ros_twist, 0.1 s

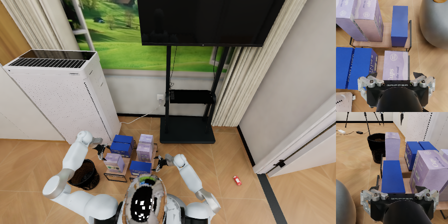R 443 77 344, 9 80 -60, 100 -9 2, 102. L 466 460 416, 3 -33 -94, -100 -1 -3, 102. Camera -103 -58 1593, 70 2 -72, 6 -100 3

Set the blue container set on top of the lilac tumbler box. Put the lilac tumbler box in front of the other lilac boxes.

right_twist: {linear: {x: 0.008, y: 0.025, z: -0.018}, angular: {x: -0.09, y: 0.00, z: 0.04}}
right_gripper: {position: 0.102}
left_twist: {linear: {x: 0.002, y: -0.006, z: -0.014}, angular: {x: 0.04, y: 0.03, z: -0.09}}
left_gripper: {position: 0.102}
